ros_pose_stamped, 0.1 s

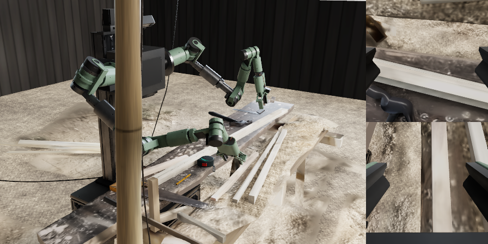R 558 -51 82, -4 64 -77, 100 7 0, 65. L 462 528 176, 19 10 -98, 13 -99 -8, 75. Camera 1229 -1488 845, -52 78 -34, 83 55 0
right_pose: {position: {x: 0.5575, y: -0.0506, z: 0.0820}, orientation: {x: -0.642, y: -0.686, z: -0.234, w: 0.249}}
right_gripper: {position: 0.0654}
left_pose: {position: {x: 0.4616, y: 0.5283, z: 0.1755}, orientation: {x: -0.992, y: -0.060, z: -0.097, w: 0.045}}
left_gripper: {position: 0.0754}

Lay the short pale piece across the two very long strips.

right_pose: {position: {x: 0.5561, y: -0.0495, z: 0.0791}, orientation: {x: -0.641, y: -0.688, z: -0.231, w: 0.250}}
right_gripper: {position: 0.0659}
left_pose: {position: {x: 0.4616, y: 0.5284, z: 0.1755}, orientation: {x: -0.992, y: -0.060, z: -0.097, w: 0.045}}
